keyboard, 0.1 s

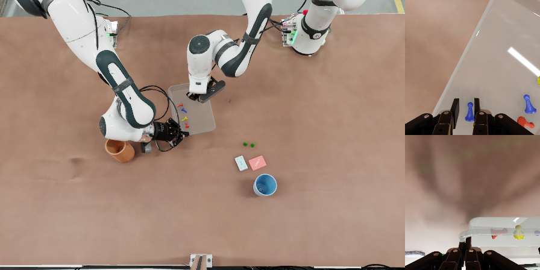R -89 1007 378, 73 67 16, -21 0 98, 4. L -27 1011 559, -1 100 0, -78 -1 -63, 24. Camera 1037, -2 94 35, 100 2 0

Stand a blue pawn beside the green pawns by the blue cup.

R> x4 L> f2
